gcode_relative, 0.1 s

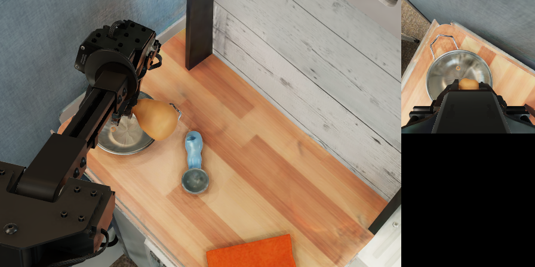R 292 244 71, -6 20 -98, 84 54 6, 22. Camera 97 -115 774, 30 33 -90, 74 -67 0

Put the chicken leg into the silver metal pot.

G91 G1 X-7.3 Y9.4 Z-3.4 A2.2 B2.0 C-2.5 S0.0
